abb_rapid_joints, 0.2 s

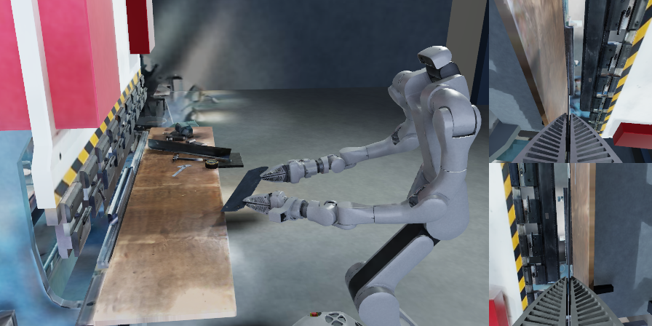R joints -104 -27 14 -100 118 -20 13, 386 -344 81, 97 21 -10, -10 3 -99, 2. L joints 77 -6 13 -88 -82 21 -2, 469 -97 80, 82 -56 -10, 10 -3 99, 3. Base. Camera 547 1551 838, -4 -94 -34, -100 4 0
T_ROB_R: MoveAbsJ [-103.8,-26.8,14.5,-99.9,118.4,-20.2,12.7], vmax, fine, tool0;
T_ROB_R: g_MoveTo 2.5;
T_ROB_L: MoveAbsJ [77.4,-5.8,12.5,-88.5,-81.7,21.4,-1.5], vmax, fine, tool0;
T_ROB_L: g_MoveTo 2.6;
Set_base [0.0,0.0,0.0];

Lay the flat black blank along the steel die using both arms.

T_ROB_R: g_MoveTo 0.0;
T_ROB_L: g_MoveTo 0.0;
Set_base [5.7,-7.9,0.2];
